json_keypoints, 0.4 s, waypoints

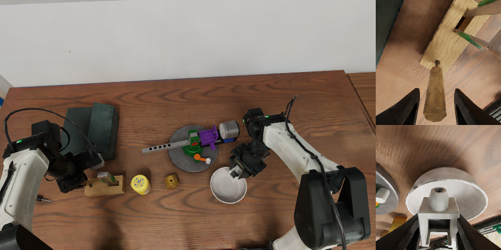R 264 -178 93, -20 28 -94, -83 -56 1, 36. L 260 329 130, -1 0 -100, -85 -53 1, 39. Camera 55 -3 819, 48 -3 -88, -6 -100 -1
{"right": {"points": [287.7, -212.1, 205.7, 286.6, -162.4, 93.0, 240.7, -193.6, 93.4]}, "left": {"points": [261.1, 329.2, 250.1, 235.1, 313.0, 130.4, 285.4, 344.5, 129.9]}}

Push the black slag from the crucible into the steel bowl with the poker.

{"right": {"points": [288.0, -212.4, 205.0, 281.5, -165.6, 92.5, 245.4, -190.4, 92.8]}, "left": {"points": [260.8, 330.2, 241.1, 236.3, 313.6, 121.2, 285.9, 344.0, 121.0]}}
